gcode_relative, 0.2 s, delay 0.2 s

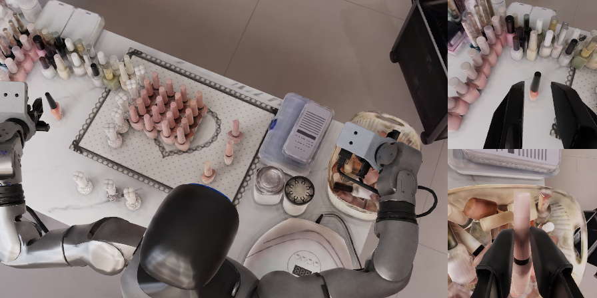R 371 -187 132, 32 40 -86, 95 -8 31, 13. L 210 442 167, 78 27 -56, 33 -95 0, 22. Camera -163 -116 1320, 34 14 -93, 38 -93 0

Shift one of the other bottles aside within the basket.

T1 G91 G1 X11.3 Y-4.1 Z-13.9 A-4.6 B0.2 C-1.1 S0.0
T2 G91 G1 X0.0 Y0.0 Z0.0 A0.0 B0.0 C0.0 S22.9
